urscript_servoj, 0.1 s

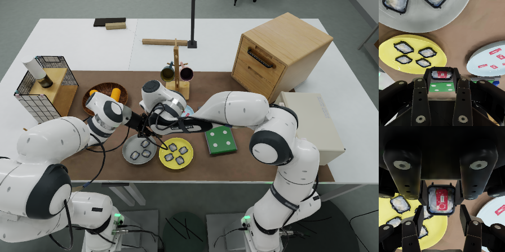R joints 16 23 39 -101 -19 118 -26, 393 121 112, 0 0 -100, 100 2 0, 53. L joints -7 -16 -12 -150 -60 129 -66, 392 152 118, 1 -65 -76, 100 2 -1, 37. Camera -156 -12 1037, 53 -2 -85, -1 -100 2
servoj([0.2798, 0.4091, 0.6770, -1.7584, -0.3340, 2.0651, -0.4624]) # right
rq_move(101) # right
servoj([-0.1145, -0.2871, -0.2057, -2.6244, -1.0399, 2.2448, -1.1516]) # left
rq_move(147) # left

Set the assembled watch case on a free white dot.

rq_move(114) # right
rq_move(255) # left
